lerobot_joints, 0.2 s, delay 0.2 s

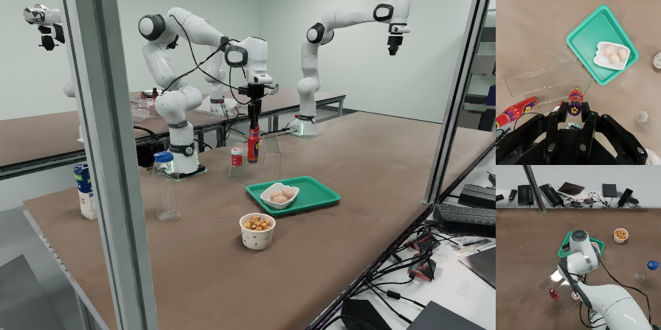R joints 12 -34 18 -150 10 115 -6, 309 182 266, -1 -2 -100, 49 -87 1, 28. Camera 1285 -834 614, -66 66 -36, 71 71 1
{"j1.pos": 12.0, "j2.pos": -34.0, "j3.pos": 17.6, "j4.pos": -150.0, "j5.pos": 9.8, "j6.pos": 115.3, "j7.pos": -6.0, "grip.pos": 43}

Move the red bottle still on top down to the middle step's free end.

{"j1.pos": 13.1, "j2.pos": -35.9, "j3.pos": 17.5, "j4.pos": -151.7, "j5.pos": 10.9, "j6.pos": 116.2, "j7.pos": -6.8, "grip.pos": 0}
